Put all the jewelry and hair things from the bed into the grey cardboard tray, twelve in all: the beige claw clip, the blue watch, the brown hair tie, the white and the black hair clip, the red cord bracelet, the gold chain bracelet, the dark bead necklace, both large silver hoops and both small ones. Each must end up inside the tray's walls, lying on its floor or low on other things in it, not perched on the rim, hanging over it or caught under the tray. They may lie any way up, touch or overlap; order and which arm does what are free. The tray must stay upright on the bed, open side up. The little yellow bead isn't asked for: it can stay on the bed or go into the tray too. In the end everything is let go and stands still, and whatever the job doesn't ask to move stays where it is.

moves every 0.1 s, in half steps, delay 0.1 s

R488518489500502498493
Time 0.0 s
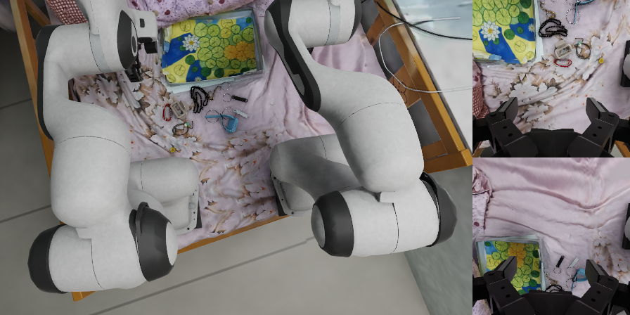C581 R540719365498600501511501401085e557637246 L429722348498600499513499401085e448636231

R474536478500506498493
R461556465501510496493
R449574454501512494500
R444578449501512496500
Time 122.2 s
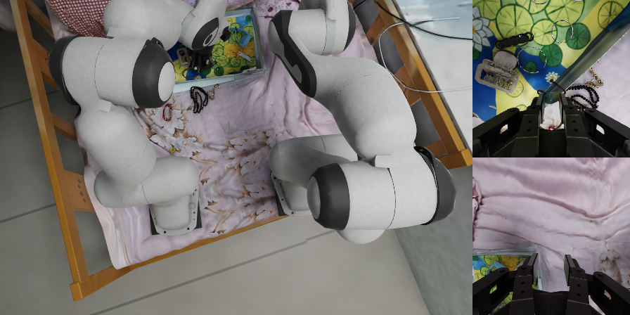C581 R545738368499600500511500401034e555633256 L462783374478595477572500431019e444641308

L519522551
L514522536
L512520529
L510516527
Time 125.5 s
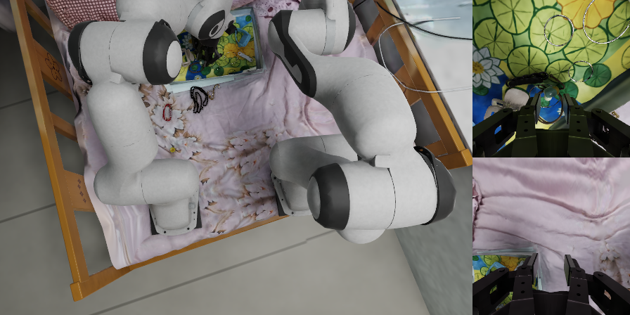C581 R545738368499600500511500401034e555633256 L465793384476594475573500432030e444651321

L465450429505468495500
L460460413507464495500
L460470405512460494500
L471478418512466494500
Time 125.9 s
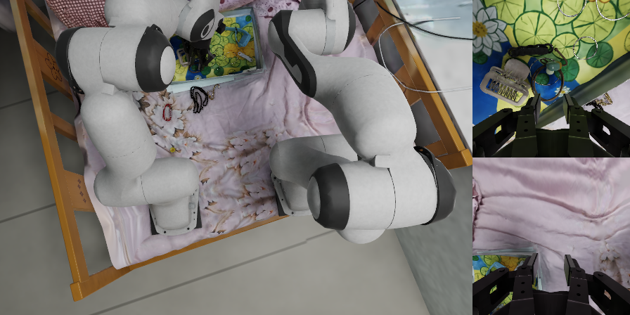C581 R545738368499600500511500401034e555633256 L459789377482594472583499444030e442646315

L464482412512462494500
L459484409513458497500
L466484423511464496500
L459486417513462499500
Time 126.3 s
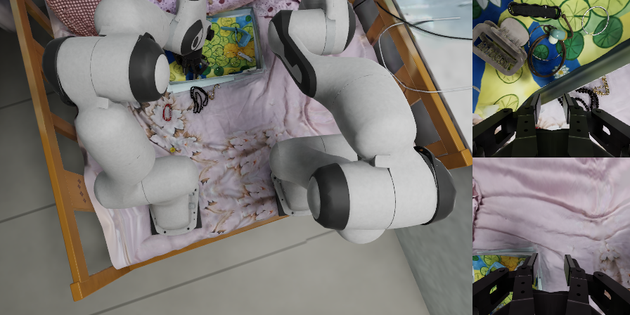C581 R545738368499600500511500401034e555633256 L455788367489595472591498459030e441641308

L456488412515458499500
L463488426513464499500
L457490419513462499500
L453492416515458499500
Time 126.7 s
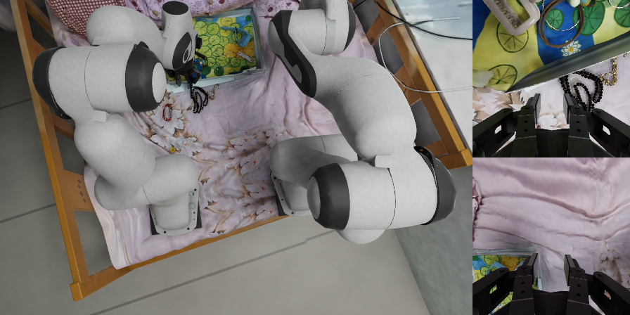C581 R545738368499600500511500401034e555633256 L449789357495596473597498477030e440637301

L459490427514464501500
L456494423514464501500
L459494425514464503500
L460496430514464503500
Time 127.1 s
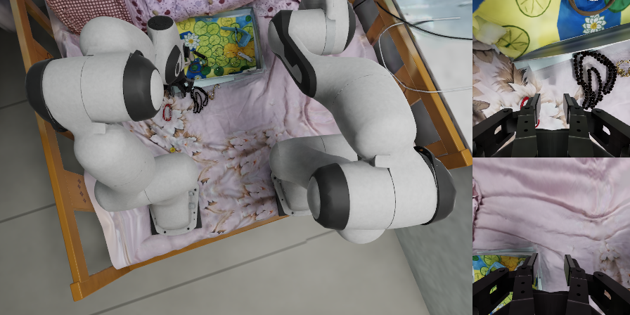C581 R545738368499600500511500401034e555633256 L444790349500597475600498492030e440635296

L469492444512474503500
L474496453510478502500
L478498460510480502500
L480500463510482502500
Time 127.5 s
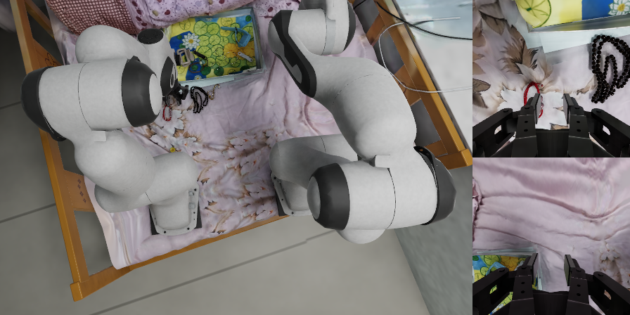C581 R545738368499600500511500401034e555633256 L441792342502597477600499503030e439634293

L481502465510482502500
L481502465510484502500
L483500467508486502500
L482500469508486502500
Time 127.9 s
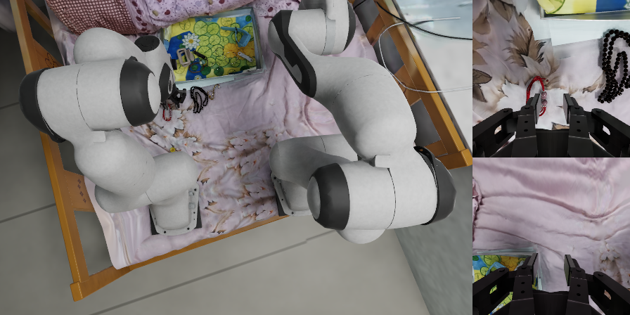C581 R545738368499600500511500401034e555633256 L439794339503598479600499509030e439634293

L484500472508486502500
L485500474508486502500
L489498477508488502500
L490496481506490501500
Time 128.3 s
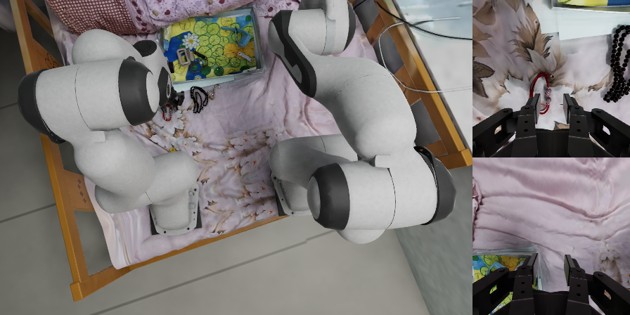C581 R545738368499600500511500401034e555633256 L437795337503598480599499512030e438634293

L493494484506492501500
L493494486506494501500
L493494486506494501500
L493494486506494501500
L493494486506494501500
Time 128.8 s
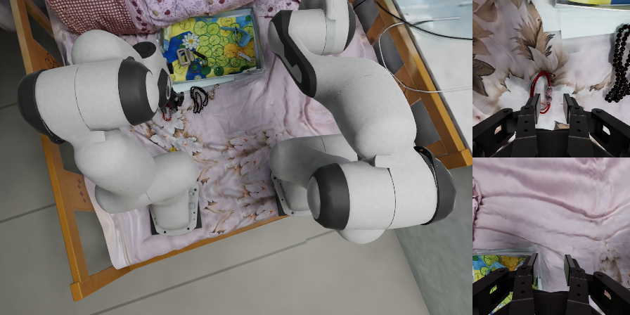C581 R545738368499600500511500401034e555633256 L437795337504598481599499514030e438634293

L494492488
L495490493
L496490499
L500494502
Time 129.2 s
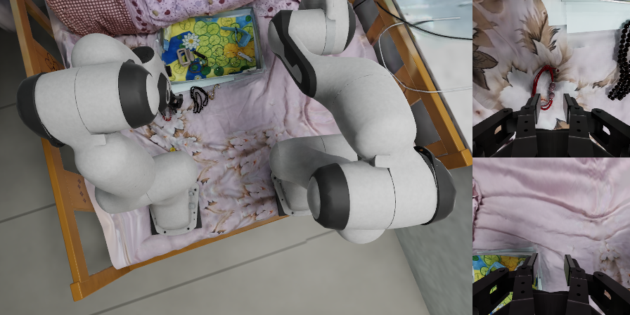C581 R545738368499600500511500401034e555633256 L436794335504598483599499516030e438633291

hold
hold
L504504501
L504504501
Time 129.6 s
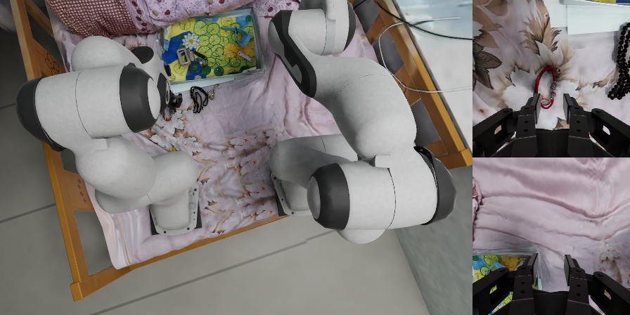C581 R545738368499600500511500401034e555633256 L436793335503599484599499516030e439632290

L504504501
L504504501
L504504501
L504504501
L504504501
L504512501498502500490
L503518503496502499490
L503524503496502499490
L503524505
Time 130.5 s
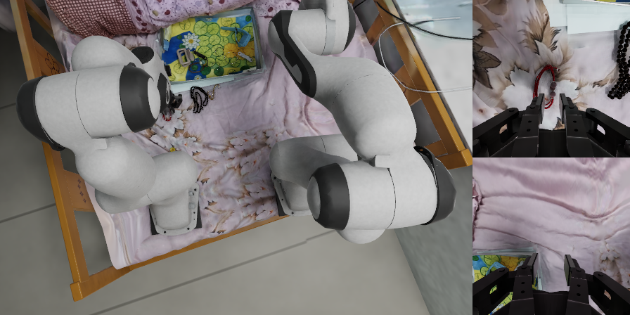C581 R545738368499600500511500401034e555633256 L436794335503599484599499516020e439633290

L500528508
L499530512
L497526514
L495526513
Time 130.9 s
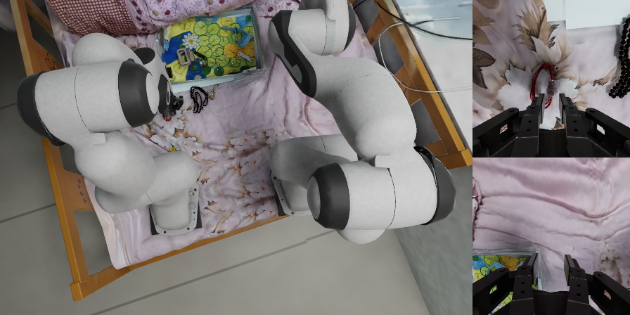C581 R545738368499600500511500401034e555633256 L437796334504598482599499515020e438633292

L495524513
L495520515
L497516516
L497514516
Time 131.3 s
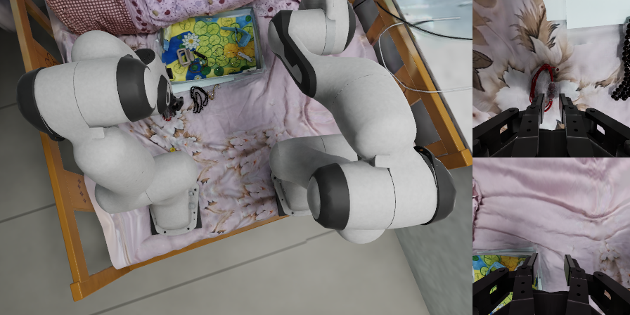C581 R545738368499600500511500401034e555633256 L437797334504598481599499515020e437634295

L497514514
L495514513
L497512512
L498510508
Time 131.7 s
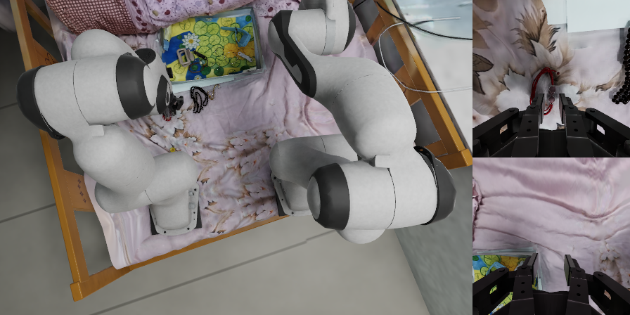C581 R545738368499600500511500401034e555633256 L437798335503598482599499515020e437635296

L499506504
hold
hold
hold
